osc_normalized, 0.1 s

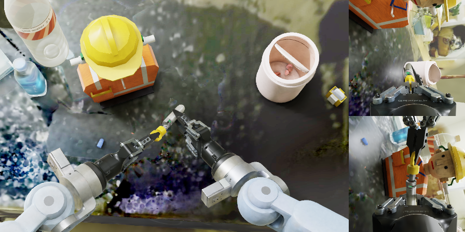R 503 -52 148, 84 43 -32, 39 -9 92, 20. L 455 3 179, 46 -79 -41, 14 -39 91, 5. Camera 160 19 1231, 30 -6 -95, -19 -98 0

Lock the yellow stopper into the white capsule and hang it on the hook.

[0.000, 0.000, 0.000, 0.000, 0.000, 0.000, 1.00, -0.002, 0.000, 0.001, 0.000, 0.000, 0.000, 1.00]
